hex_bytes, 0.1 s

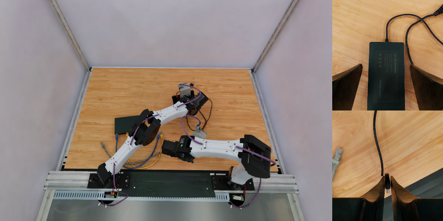R 111 901 276, 27 86 42, 84 1 -55, 8. L 90 920 599, -26 53 80, 95 -2 32, 77. Camera 963, 0 86 51, 100 0 0

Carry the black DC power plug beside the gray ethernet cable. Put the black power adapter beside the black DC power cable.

7B77D1807800800800FFF8487E87CC8008008001FA
